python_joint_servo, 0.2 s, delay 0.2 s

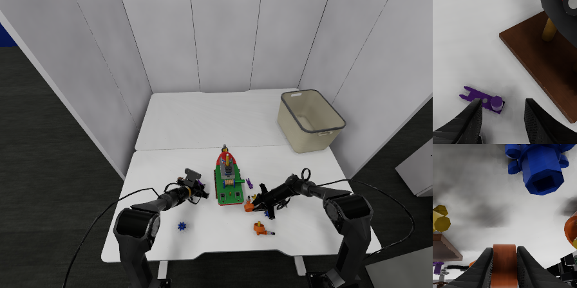R joints 10 116 -59 54 52 59, 307 -98 51, -8 67 -74, -100 -8 4, 22. L joints -12 108 -50 59 -17 -47, 421 157 75, 61 -38 -69, -53 -85 0, 38. Camera -45 70 929, 65 0 -76, -3 -100 -3
right.servo_j([0.180, 2.025, -1.037, 0.949, 0.912, 1.024])
right.gripper.move(0.022)
left.servo_j([-0.209, 1.891, -0.864, 1.036, -0.290, -0.822])
left.gripper.move(0.038)

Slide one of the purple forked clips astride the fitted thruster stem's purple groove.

right.servo_j([0.309, 2.100, -1.094, 1.077, 0.845, 1.053])
right.gripper.move(0.000)
left.servo_j([-0.204, 1.906, -0.869, 1.030, -0.266, -0.817])
left.gripper.move(0.039)
